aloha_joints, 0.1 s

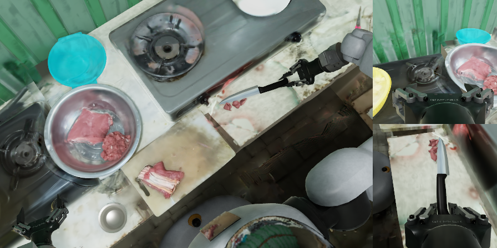R joints -31 5 -49 71 33 31 -45, 331 -515 145, 29 52 -80, 94 -29 16, 24. L joints 115 -43 -60 -126 -50 33 3, 427 350 304, 80 -19 -57, -25 -97 -2, 102. Camera 120 57 1386, 22 -16 -96, -58 -81 0
[2.012, -0.745, -1.053, -2.200, -0.878, 0.581, 0.054, 1.00, -0.547, 0.081, -0.860, 1.231, 0.574, 0.536, -0.785, 0.24]

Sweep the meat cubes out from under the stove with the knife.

[2.012, -0.745, -1.053, -2.200, -0.878, 0.581, 0.054, 1.00, -0.514, 0.054, -0.835, 1.268, 0.609, 0.472, -0.876, 0.00]
